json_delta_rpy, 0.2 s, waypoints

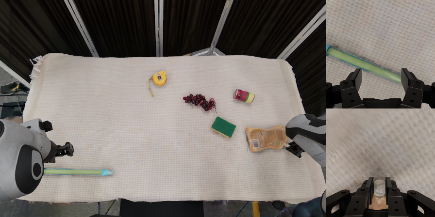R 442 -577 38, 1 0 -100, -85 53 -1, 16. L 304 369 152, 0 1 -100, 45 -89 -1, 56. Camera 232 -10 867, 39 2 -92, 8 -100 1

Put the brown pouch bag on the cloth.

{"right": {"position": {"x": -4.0, "y": 27.0, "z": 52.9}, "rotation": {"roll": -0.2, "pitch": 0.6, "yaw": -0.1}, "grip": 0.00}, "left": {"position": {"x": 12.9, "y": -10.5, "z": 3.1}, "rotation": {"roll": -0.8, "pitch": 0.2, "yaw": -11.1}, "grip": 0.66}}
